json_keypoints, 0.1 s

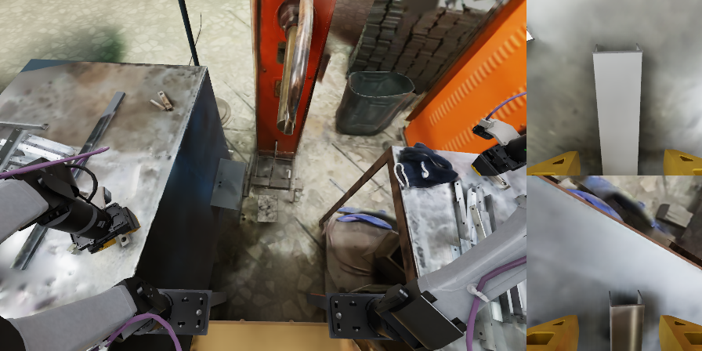R 353 -577 23, 14 -1 -99, 43 -90 7, 41. L 155 350 15, 1 1 -100, 59 -80 0, 41. Camera 48 7 539, 45 2 -89, 2 -100 -1
{"right": {"points": [336.8, -575.5, 141.5, 339.9, -549.1, 20.6, 366.2, -604.5, 24.8]}, "left": {"points": [153.3, 349.0, 134.8, 173.0, 325.9, 14.8, 136.9, 374.8, 14.8]}}

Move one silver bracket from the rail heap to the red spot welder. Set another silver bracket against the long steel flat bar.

{"right": {"points": [339.0, -576.6, 139.2, 345.9, -556.3, 18.7, 366.5, -599.8, 22.2]}, "left": {"points": [153.5, 350.3, 134.0, 169.4, 332.3, 13.9, 140.5, 370.8, 14.0]}}
